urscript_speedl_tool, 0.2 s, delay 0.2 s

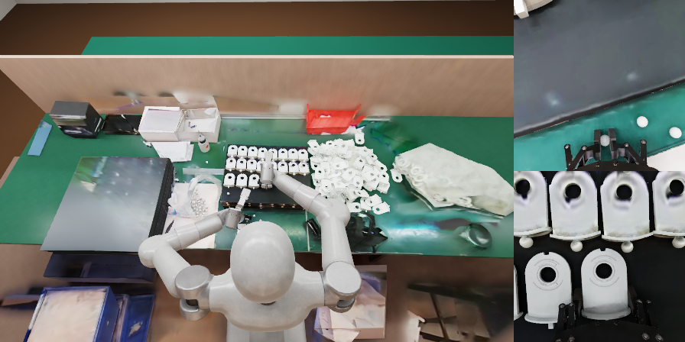R 25 1247 654, 1 95 31, 100 1 -5, 59. L -101 1332 499, 13 91 39, 95 -1 -30, 11. Camera 1349, -2 86 51, 100 2 0

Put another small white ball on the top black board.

speedl(in_tool([-0.115, -0.019, -0.089, 0.13, 0.07, -0.10]), a=5) # right
rq_move(57) # right
speedl(in_tool([0.045, -0.137, -0.158, 0.01, 0.10, 0.00]), a=5) # left
rq_move(255) # left
